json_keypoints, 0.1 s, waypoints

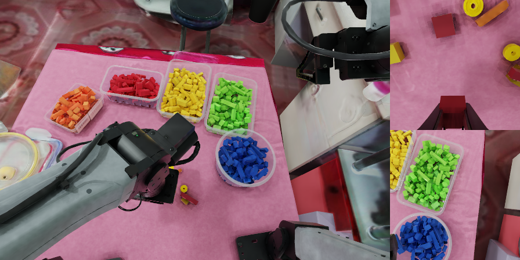R 280 -277 313, 48 -1 -88, -1 -100 0, 98. L 160 48 72, 1 -1 -100, -29 -96 1, 17. Camera 66 12 560, 43 -15 -89, -14 -99 9
{"right": {"points": [222.0, -276.0, 418.1, 280.7, -217.9, 312.9, 278.9, -336.0, 313.0]}, "left": {"points": [158.9, 49.8, 192.4, 154.1, 30.7, 72.5, 165.0, 66.1, 72.2]}}

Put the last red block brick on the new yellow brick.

{"right": {"points": [222.0, -276.1, 418.3, 280.8, -217.9, 313.2, 279.1, -336.1, 313.3]}, "left": {"points": [211.2, 95.8, 198.8, 216.1, 77.2, 79.4, 218.5, 107.8, 78.7]}}
